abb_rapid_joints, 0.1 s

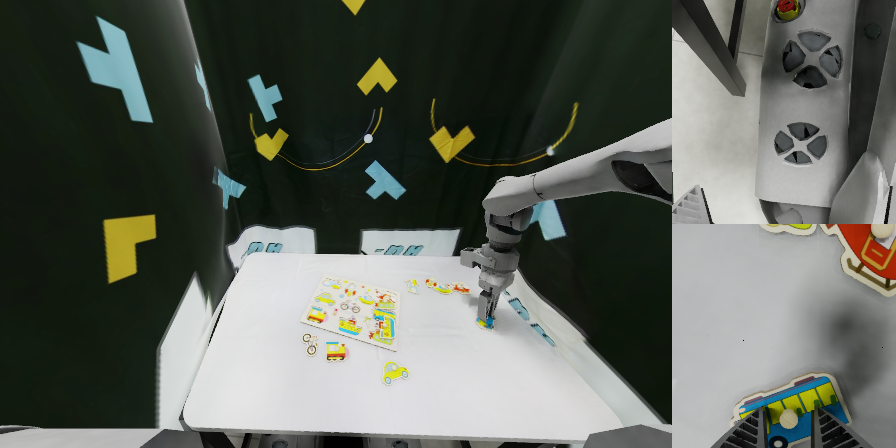R joints 42 -44 -152 -74 83 -59 33, 299 -461 24, -18 -10 -98, 51 -86 -1, 29. L joints 150 2 0 -146 -14 51 10, -117 216 -151, 24 -1 -97, 12 -99 4, 119. Base. Camera -118 24 598, 86 -1 -51, -1 -100 1
T_ROB_R: MoveAbsJ [41.8,-43.8,-151.7,-74.3,82.6,-59.2,32.9], vmax, fine, tool0;
T_ROB_R: g_MoveTo 28.9;
T_ROB_L: MoveAbsJ [150.2,1.7,-0.1,-145.5,-14.1,50.6,10.3], vmax, fine, tool0;
T_ROB_L: g_MoveTo 118.7;
Set_base [0.0,0.0,0.0];

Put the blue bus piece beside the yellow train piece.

T_ROB_R: MoveAbsJ [41.6,-43.6,-151.7,-74.2,82.8,-59.2,32.5], vmax, fine, tool0;
T_ROB_R: g_MoveTo 4.2;
T_ROB_L: g_MoveTo 119.3;
Set_base [-0.1,0.0,0.0];
